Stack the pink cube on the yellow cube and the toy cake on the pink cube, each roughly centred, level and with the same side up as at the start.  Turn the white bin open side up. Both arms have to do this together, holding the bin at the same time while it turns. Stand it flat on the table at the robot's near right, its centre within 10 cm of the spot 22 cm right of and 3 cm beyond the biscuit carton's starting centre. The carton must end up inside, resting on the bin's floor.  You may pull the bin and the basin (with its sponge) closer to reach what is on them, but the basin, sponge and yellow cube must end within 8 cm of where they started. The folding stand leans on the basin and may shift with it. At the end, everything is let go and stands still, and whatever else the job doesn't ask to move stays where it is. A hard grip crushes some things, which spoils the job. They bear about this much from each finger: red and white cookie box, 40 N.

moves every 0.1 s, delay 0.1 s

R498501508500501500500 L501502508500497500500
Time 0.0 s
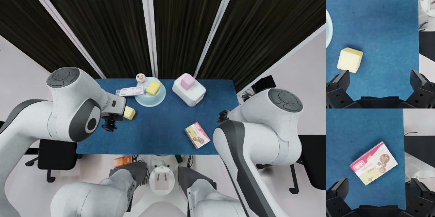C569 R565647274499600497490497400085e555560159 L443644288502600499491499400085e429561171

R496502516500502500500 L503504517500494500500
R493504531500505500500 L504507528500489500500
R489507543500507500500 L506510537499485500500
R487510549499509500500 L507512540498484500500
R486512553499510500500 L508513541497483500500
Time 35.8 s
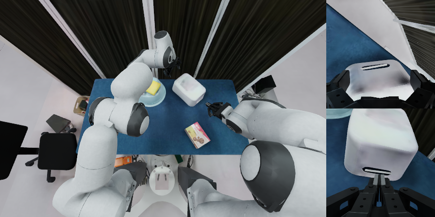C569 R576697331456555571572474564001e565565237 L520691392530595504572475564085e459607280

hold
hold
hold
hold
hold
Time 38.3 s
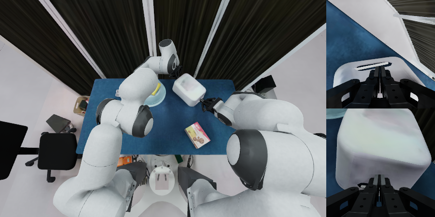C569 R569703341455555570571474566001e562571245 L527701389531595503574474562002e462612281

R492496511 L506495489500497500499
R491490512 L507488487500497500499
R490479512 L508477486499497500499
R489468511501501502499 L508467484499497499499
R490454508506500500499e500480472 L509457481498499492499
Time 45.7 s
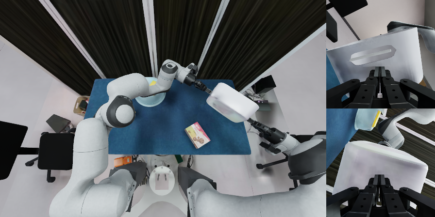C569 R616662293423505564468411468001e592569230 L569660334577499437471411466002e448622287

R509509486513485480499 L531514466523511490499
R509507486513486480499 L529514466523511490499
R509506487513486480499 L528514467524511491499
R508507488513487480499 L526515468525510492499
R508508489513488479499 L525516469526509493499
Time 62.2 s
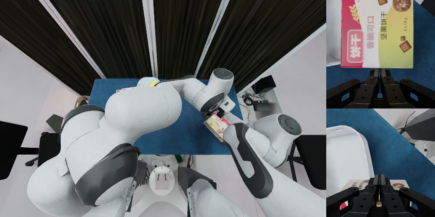C569 R596676271499600502424501435001e544555181 L568675302517597483425502434002e463572252

R541500528507490506499 L550509501498493502499
R536500526506491506499 L546509501498494502499
R534500525505492507499 L546509500498494502499
R530499525505493507499 L542510501498494501499
R526498524506493506499 L539511501498495501499
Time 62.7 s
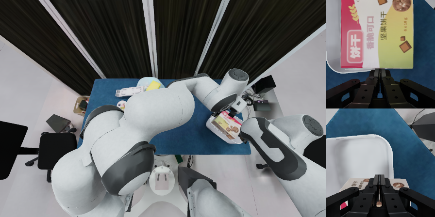C569 R610677275493600507430500429001e554553190 L579675304516598487431502428002e471579254

R520497522505494505499 L534511500498496501499
R516496520505495505499 L530511499497496501499
R512495518504496504499 L527510499497497500499
R509494517504496504499 L525510499497497500499
R508494516504496504499 L523509498497498500499
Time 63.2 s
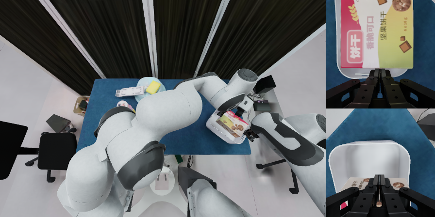C569 R619679278489599509434500425001e561552197 L587676306515598489434501425002e477584255

R507494515504496504499 L522509498498498500499
R504493514504497504499 L520509497
R502493511503498504499 L516509497
R500493509503498503499 L513510497497499500499
R500492508502498503499 L510509498497499500499
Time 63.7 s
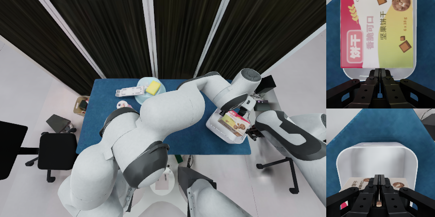C569 R621679280488599511435500424001e563553199 L589676307514598490435502424002e478586256

R500492507502498503499 L509509499497499500499
R500492507502498503499 L509509498497499500499
R499492506502498503499 L509509498497499500499
R499492506502498503499 L509509498
R499492506502498503499 L509509498
R499492506502498503499 L509509498
R499492506502499503499 L509508498
R498493506502499503499 L509505498
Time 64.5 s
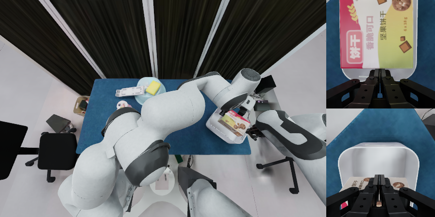C569 R622679280488599511435501424001e564553200 L589677307514598489436500423002e479587256

R497495505501499503499 L508502497
R495496504 L506498496
R494497504 L505496496
R494498504 L504495495
R494498504 L504495495
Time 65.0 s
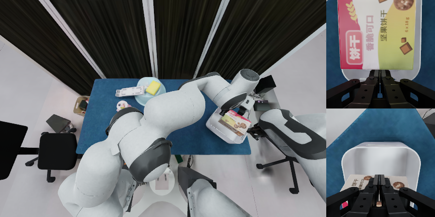C569 R623678281487598512435501424001e564553200 L590679308514598488436499423002e480590257

R493499503 L504495495
R493499503 L504495495
R493499503 L504495495
R493499503 L504495495
R493499503 L504495495
R494499503 L504496495
R494499503 L504496495
R494499503 L504496495
R494506503500498501499 L502503494
R493513503 L501511493500499498499
R493526504 L501523493
R494536504 L502533494
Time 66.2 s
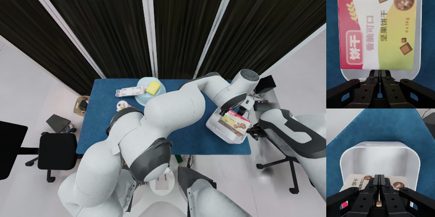C569 R623680280486598512436500423001e565553202 L590681307513598488436499423002e481591258

R494543505 L502540495
R494547505 L502543496
R493547505 L502543497
R492546506 L502541497
R492538506 L502533498
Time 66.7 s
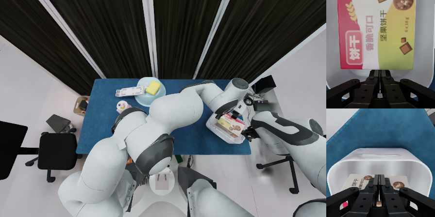C569 R623694280485598512436499423001e571555210 L590696307513598486437498422002e483596260

R493531506 L502526498
R493522507 L502517498
R493516507 L502511499
R496511506 L500506501
R498508505 L498504503
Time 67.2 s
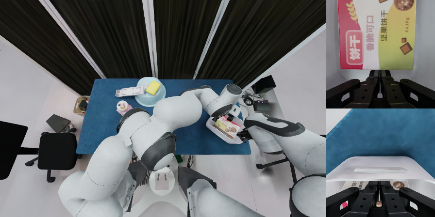C569 R623705279485598511436499423001e577558218 L590706306513598486437497422002e484600262

R500503503 L495501506
R503500500 L491499508
R504491499 L490490508
R505483498 L489482508
R504466497 L488466507
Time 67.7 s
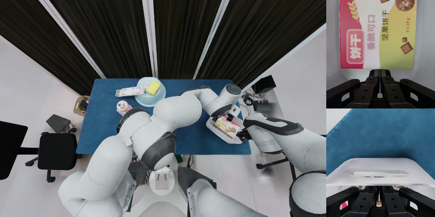C569 R623705280485598512436500423001e576558217 L590706307514598487438498422002e484600261

R503451495 L487450507
R502440494 L485440505
R501434492 L483436503
R500450491 L482452501
R500469489 L482471501
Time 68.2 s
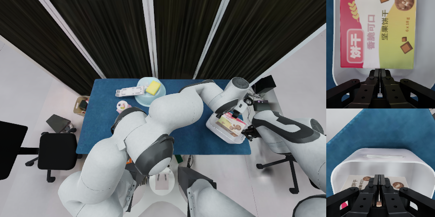C569 R624688281484598513438500422001e571555209 L591688309516598489437501422002e482594259

R501486488 L483488500
R501496488 L483498499
R501500487 L484500499
R501500488 L484499500
R501499488 L485497501
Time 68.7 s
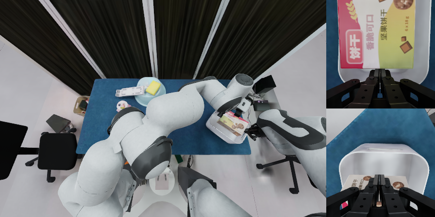C569 R624685281484598514438501422001e568554205 L590686308515598489437501422002e481591258

R501499489 L485497502
R501499489 L485497502
R501499489 L485497502
R501499489 L486497502
R501499489 L486496501
R501498490 L489496500
R501498491 L490498499
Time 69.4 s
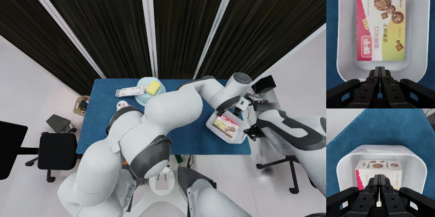C569 R624685280485598512437500422001e568554205 L589685309516598488438500421002e480591259

R501497494 L491500498
R501498496 L491501499
R501498497 L491501500
R501498497 L491500500
R501498497 L491500501
R501498497 L491500501
R501498497 L491500501
R501498497 L491500501
R501499497 L491500500
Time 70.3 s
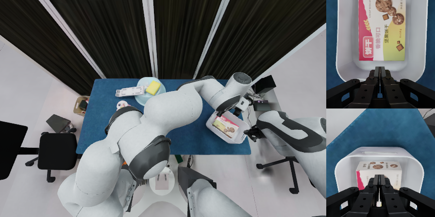C569 R624685279485598512437500422001e567554204 L589685308515598488438500422002e480590258

R500499498 L492500501
L495500501
L497500500
hold
hold
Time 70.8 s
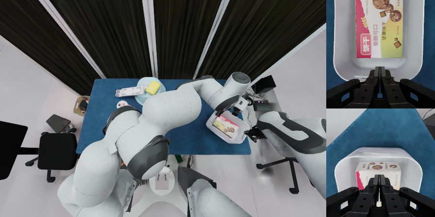C569 R624685279486598512437500422001e567553203 L587685308515598487437500422002e479589258

hold
hold
hold
hold
hold
